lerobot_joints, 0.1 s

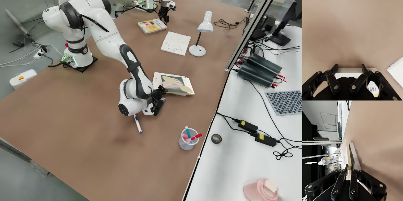R joints -21 51 2 -95 75 106 -52, 666 -513 61, 28 89 -37, -13 -34 -93, 16. L joints -44 10 2 -164 -1 173 -97, 261 305 7, 0 0 -100, 84 -54 0, 88. Camera 861 -1163 862, -24 54 -80, 88 47 6
{"right_j1.pos": -21.2, "right_j2.pos": 50.8, "right_j3.pos": 1.6, "right_j4.pos": -95.3, "right_j5.pos": 75.2, "right_j6.pos": 106.5, "right_j7.pos": -51.6, "right_grip.pos": 18, "left_j1.pos": -44.1, "left_j2.pos": 10.5, "left_j3.pos": 2.2, "left_j4.pos": -164.0, "left_j5.pos": -0.9, "left_j6.pos": 173.4, "left_j7.pos": -97.1, "left_grip.pos": 100}

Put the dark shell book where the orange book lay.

{"right_j1.pos": -23.3, "right_j2.pos": 52.5, "right_j3.pos": 3.1, "right_j4.pos": -93.6, "right_j5.pos": 76.7, "right_j6.pos": 102.9, "right_j7.pos": -53.2, "right_grip.pos": 0, "left_j1.pos": -44.7, "left_j2.pos": 10.4, "left_j3.pos": 1.0, "left_j4.pos": -165.1, "left_j5.pos": -2.5, "left_j6.pos": 173.9, "left_j7.pos": -98.9, "left_grip.pos": 100}
